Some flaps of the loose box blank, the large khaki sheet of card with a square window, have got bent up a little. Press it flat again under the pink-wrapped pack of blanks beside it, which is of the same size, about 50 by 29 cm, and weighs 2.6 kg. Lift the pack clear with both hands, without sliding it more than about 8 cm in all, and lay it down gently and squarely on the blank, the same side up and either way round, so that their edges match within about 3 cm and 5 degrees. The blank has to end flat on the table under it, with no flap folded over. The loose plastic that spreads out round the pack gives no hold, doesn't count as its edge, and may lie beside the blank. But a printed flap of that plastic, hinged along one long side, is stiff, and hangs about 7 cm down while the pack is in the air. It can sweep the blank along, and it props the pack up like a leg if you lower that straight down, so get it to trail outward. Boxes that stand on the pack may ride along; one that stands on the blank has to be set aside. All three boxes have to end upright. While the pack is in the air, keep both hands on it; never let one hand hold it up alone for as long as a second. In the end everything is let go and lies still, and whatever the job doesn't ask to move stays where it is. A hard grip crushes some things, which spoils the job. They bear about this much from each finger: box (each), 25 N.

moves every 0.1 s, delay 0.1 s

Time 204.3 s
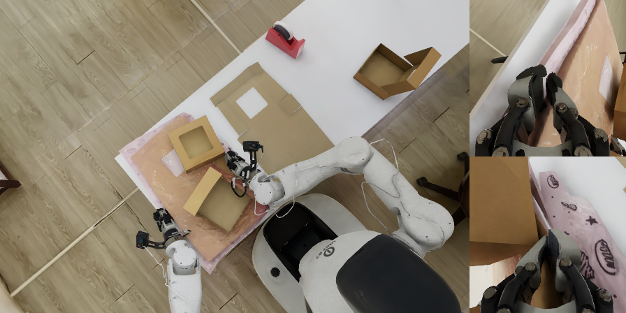C585 R492839284436547561564576510000e600778276 L429841230453555569517429568000e475755127

R482481478498495506500 L526484531506507498500
R482481478498495506500 L526485531506507497500
R482481478498494506500 L526485531506507497500
R482481478498494506500 L526485531506507497500
R481478477498495505500 L527481532506507497500
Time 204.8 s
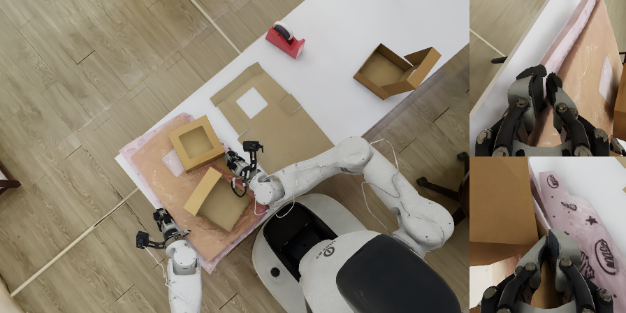C585 R492839284436547561564576510000e600778276 L429840230452555569517429568000e475755127

R481474477498495505500 L528478533507508497500
R480470477498495506500 L529474533507508498500
R479468476498495507500 L529472533507508498500
R480468477498495506500 L531471535507508497500
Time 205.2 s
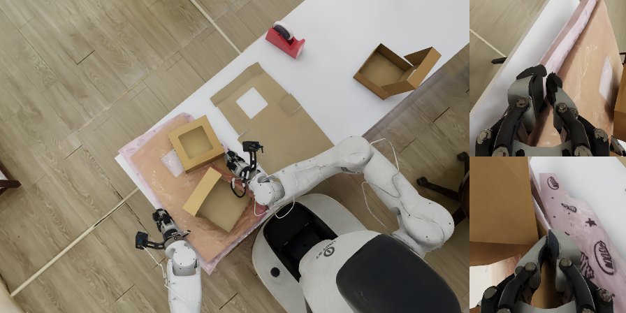C585 R492837284436547561565576510000e600778276 L428838229452555568517429569000e475754126

R481468477498494506500 L532471536507508497500
R483468478498494506500 L534471536507508497500
R484468478498494506500 L535471537507509497500
R486468479498495506500 L537471538507509497500
